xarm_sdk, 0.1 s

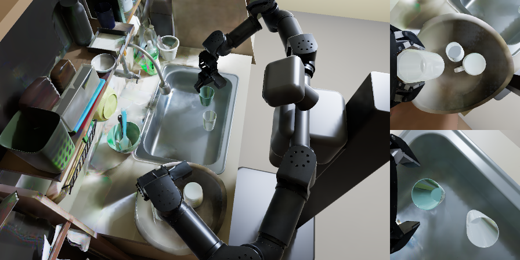R 377 -367 130, -1 0 -100, 69 72 0, 107. L 418 342 318, -3 4 -100, -72 69 5, 70. Camera 237 624 1336, 11 -51 -85, -98 -21 0
right.set_servo_cartesian([377.1, -366.8, 129.5, -179.7, -0.2, 136.3])
right.set_gripper_position(850)
left.set_servo_cartesian([417.9, 341.6, 317.9, 177.4, 0.6, -133.9])
left.set_gripper_position(557)

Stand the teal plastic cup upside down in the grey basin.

right.set_servo_cartesian([377.6, -367.6, 129.4, -179.7, -0.3, 136.1])
right.set_gripper_position(849)
left.set_servo_cartesian([417.8, 341.5, 317.8, 177.4, 0.6, -134.0])
left.set_gripper_position(439)
